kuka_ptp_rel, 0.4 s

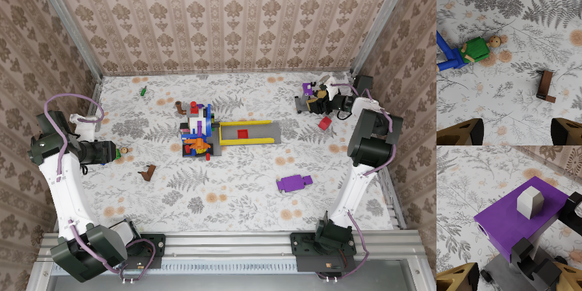R joints -19 128 90 -17 -54 -48, 529 -345 83, 58 65 -49, 74 -67 -1, 48. L joints 29 64 69 -71 17 22, 234 373 219, 47 -8 -88, 1 -100 10, 48. Camera -158 1 948, 49 3 -87, 0 -100 -3

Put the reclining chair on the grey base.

R: PTP_REL {A1 1.40, A2 1.69, A3 0.74, A4 2.51, A5 0.79, A6 2.14}
R: GRIP(49.5)
L: GRIP(48.3)
